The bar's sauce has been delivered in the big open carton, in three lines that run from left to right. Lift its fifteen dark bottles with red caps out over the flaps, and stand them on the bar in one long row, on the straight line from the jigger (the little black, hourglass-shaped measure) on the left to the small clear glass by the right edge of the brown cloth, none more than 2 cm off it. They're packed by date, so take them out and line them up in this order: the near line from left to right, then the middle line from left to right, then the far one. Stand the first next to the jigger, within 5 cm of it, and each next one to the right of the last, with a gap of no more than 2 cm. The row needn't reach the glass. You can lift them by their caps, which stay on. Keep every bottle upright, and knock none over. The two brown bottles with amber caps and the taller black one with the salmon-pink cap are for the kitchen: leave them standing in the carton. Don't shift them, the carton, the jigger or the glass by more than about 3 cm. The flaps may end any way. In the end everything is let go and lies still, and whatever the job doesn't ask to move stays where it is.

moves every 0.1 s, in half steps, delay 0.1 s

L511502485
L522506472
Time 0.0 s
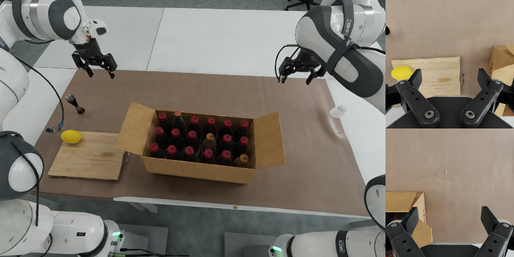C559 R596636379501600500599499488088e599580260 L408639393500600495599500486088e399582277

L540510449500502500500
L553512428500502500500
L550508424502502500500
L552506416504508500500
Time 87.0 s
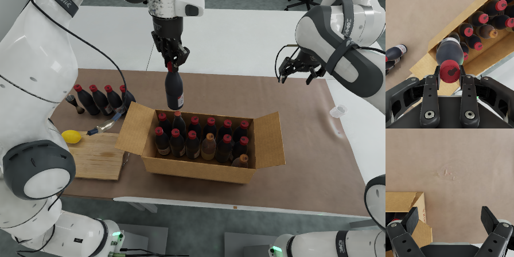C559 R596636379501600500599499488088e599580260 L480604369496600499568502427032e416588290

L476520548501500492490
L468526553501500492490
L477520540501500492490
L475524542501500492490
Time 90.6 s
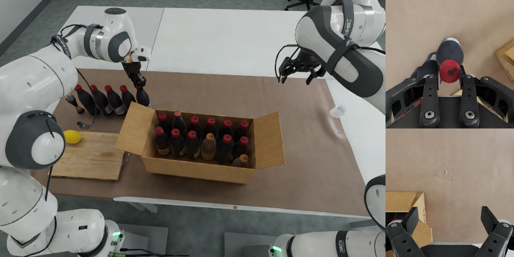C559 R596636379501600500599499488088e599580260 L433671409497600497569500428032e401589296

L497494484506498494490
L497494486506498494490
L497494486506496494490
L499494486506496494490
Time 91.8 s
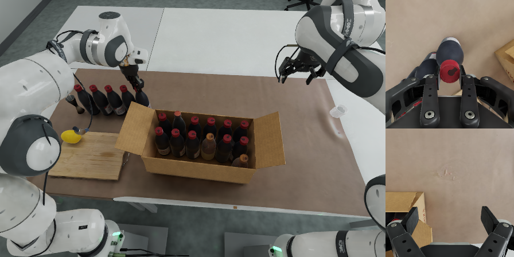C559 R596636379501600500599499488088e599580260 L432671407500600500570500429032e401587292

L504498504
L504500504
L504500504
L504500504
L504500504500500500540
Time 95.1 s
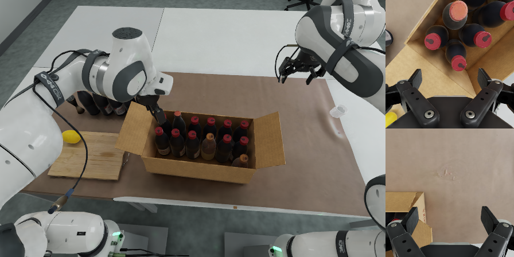C559 R596636379501600500599499488088e599580260 L463656351501600499556498417087e407580246

L496564472
L493556481
L493548486
L493540488
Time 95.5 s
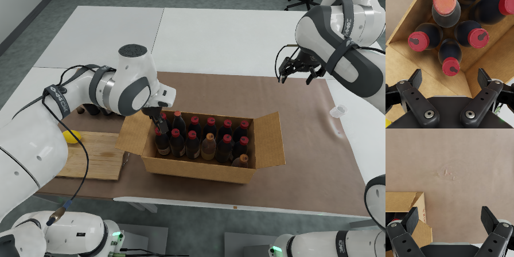C559 R596636379501600500599499488088e599580260 L464663348501600499555499417087e407580244

L495534490
L495530492
L495530492
L497530492
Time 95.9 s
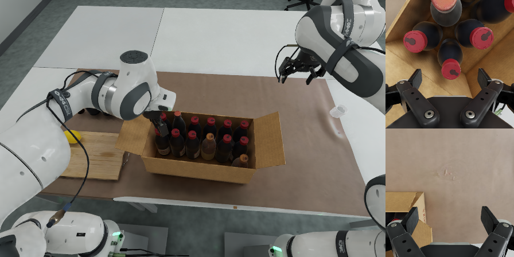C559 R596636379501600500599499488088e599580260 L463667348501600500555499417087e407581244

L497528492
L499522492
L499518492
L500514494
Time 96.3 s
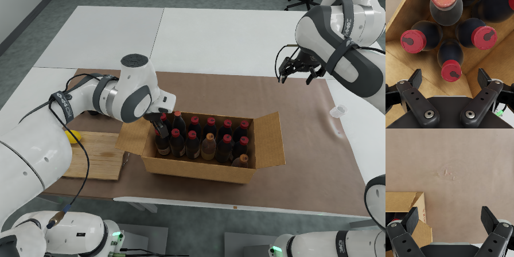C559 R596636379501600500599499488088e599580260 L463669348501600500555499417087e407581244

L500512494
L500512494
L500512494
L500512494
L500508496
L500504498
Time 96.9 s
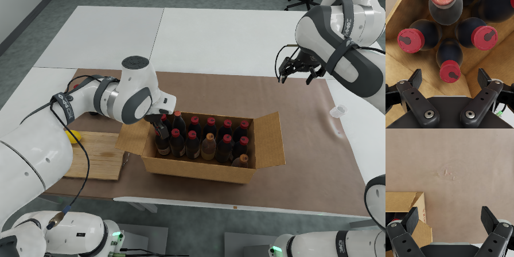C559 R596636379501600500599499488088e599580260 L463670347500600499557499418087e407581244

hold
hold
hold
L498498500502502500460
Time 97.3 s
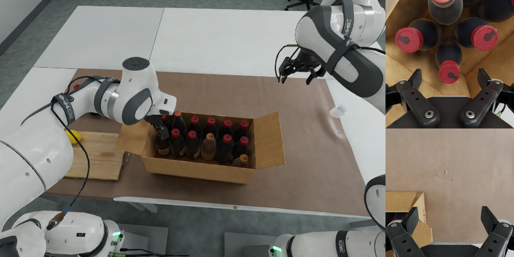C559 R596636379501600500599499488088e599580260 L463670347500600499557499418087e407581244

L498498500502502500460
L498498500500502500460
L498498498500502500460
L496498498500502500460
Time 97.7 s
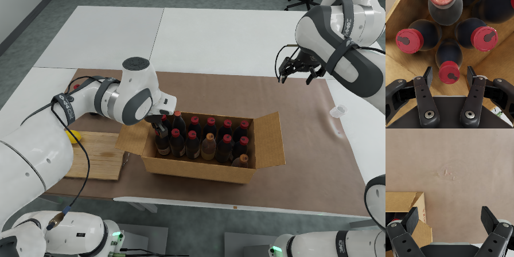C559 R596636379501600500599499488088e599580260 L463670347500600500557500418047e407581243

L496498498500502500460
L496498498500502500462
L496500498500502500468
L496500498500502500468
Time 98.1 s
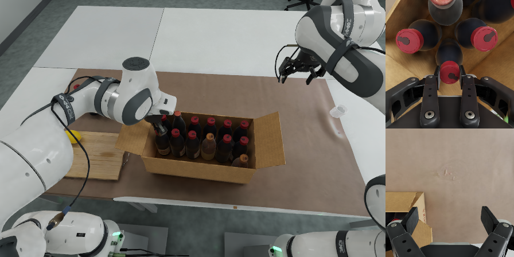C559 R596636379501600500599499488088e599580260 L463670347500600500557500418032e407581243

L496500500500502500468
L498500500
hold
hold
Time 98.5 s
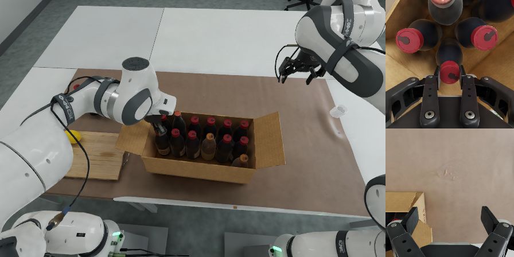C559 R596636379501600500599499488088e599580260 L463670347500600500557500418032e407581243

hold
L498482500
L498466500
L500428500
L502390500
L506348504502498500490
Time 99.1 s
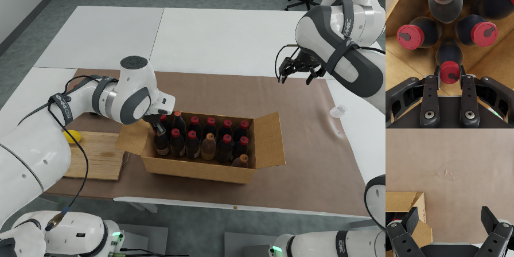C559 R596636379501600500599499488088e599580260 L462666346500600499556499417032e406581242

L509324507
L509314509502496500490
L507314512500494502490
L505318512500492502490
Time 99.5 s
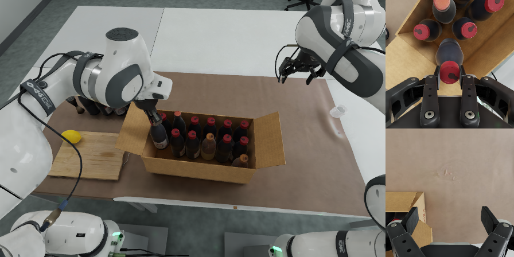C559 R596636379501600500599499488088e599580260 L463642345502600500556499417032e405581239

L503320514500490504490
L502326528500488504490
L501330544500486506490
L502356582498486504490
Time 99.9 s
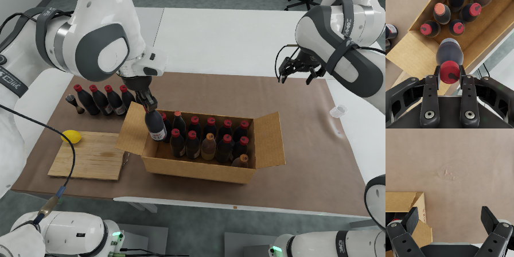C559 R596636379501600500599499488088e599580260 L463617342502600501557500418032e405581243

L505380616496486504490
L507426640494486502490
L507462650494486502490
L507486650494488500490
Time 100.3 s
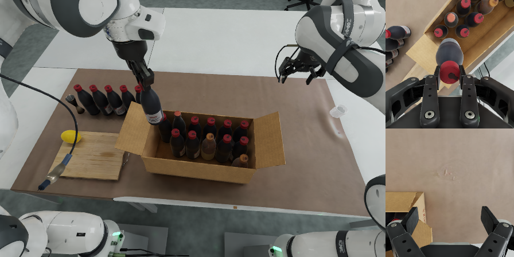C559 R596636379501600500599499488088e599580260 L463604354501600502560501420032e407580257

L505492618496488500490
L502500606498488500490
L498508602500488502490
L494516605500486504490
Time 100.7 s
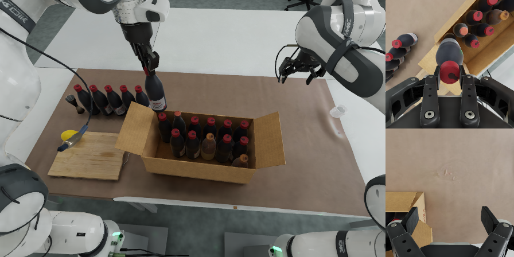C559 R596636379501600500599499488088e599580260 L464607368501600500561499420032e408582274

L497514590500488502490
L499526592500488500490
L501538596500486500490
L500546604502486500490
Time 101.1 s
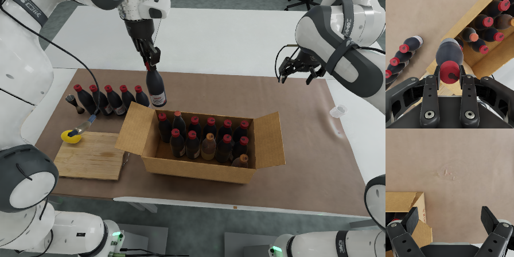C559 R596636379501600500599499488088e599580260 L463611377500600499562499421032e408584282

L501538590502486500490
L499546588502488500490
L496554587504488502490
L495564589504486502490
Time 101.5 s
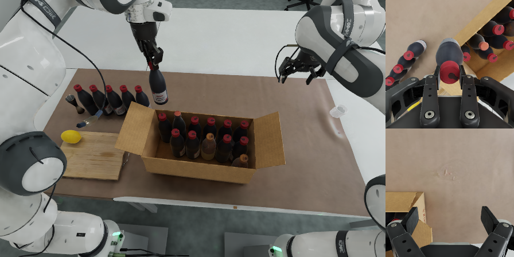C559 R596636379501600500599499488088e599580260 L464619387501600498563498422032e409587289

L494554577504486502490
L489564571502486502490
L487574567504488504490
L485584567504488504490
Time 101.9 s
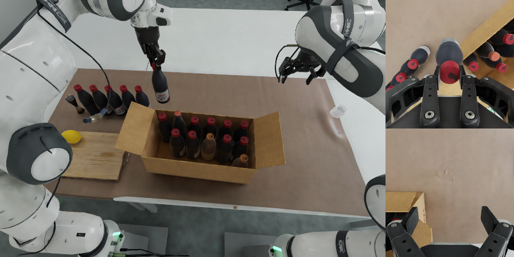C559 R596636379501600500599499488088e599580260 L464628394502600498565497424032e409589293

L484570557504488504490
L480576552502488504490
L478580548502488504490
L474590548504488504490
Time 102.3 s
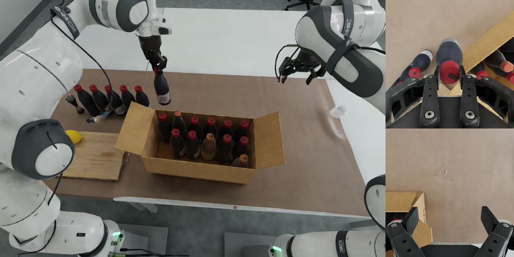C559 R596636379501600500599499488088e599580260 L463639400502600498566497425032e408590295

L475576542504490504490
L471578538502490504490
L469582534502492504490
L466586533502492504490
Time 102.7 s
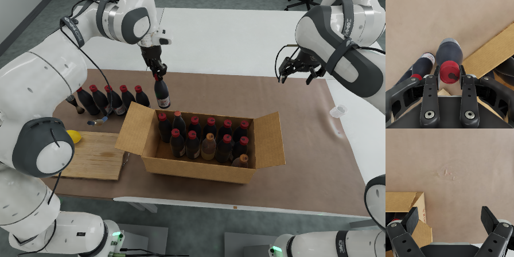C559 R596636379501600500599499488088e599580260 L461650403502600498568498426032e408590296

L470574530502492504490
L468568524502494504490
L468556523504496504490
L467550521504496504490
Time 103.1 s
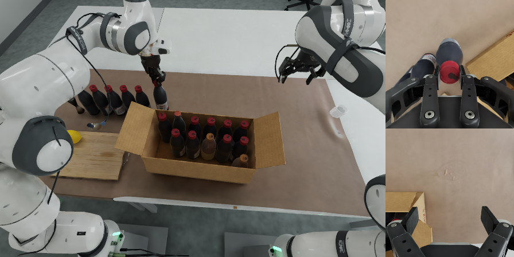C559 R596636379501600500599499488088e599580260 L457661404501600498569498428032e407590296

L467542519
L469534516
L475520516
L477514514
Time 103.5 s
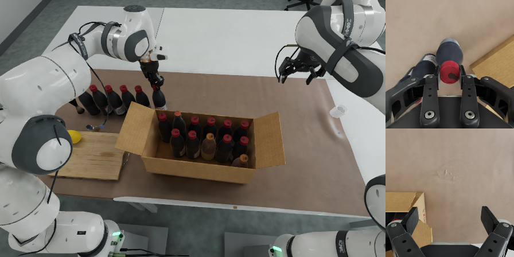C559 R596636379501600500599499488088e599580260 L455667405501600498570498428032e406590296

L479512514
L477514514
L477516512
L475516512
